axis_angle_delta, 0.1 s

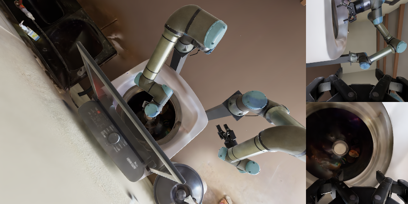R 463 -32 591, -24 -6 -97, -84 -49 24, 88. L 213 319 666, -21 -98 5, -11 7 99, 88. Camera 607 87 1806, -11 -14 -98, -79 61 0

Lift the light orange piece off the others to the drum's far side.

right position: -3.0 5.3 -2.2; rotation: -0.13 -0.16 0.98 19.9
left position: 0.0 0.0 0.0
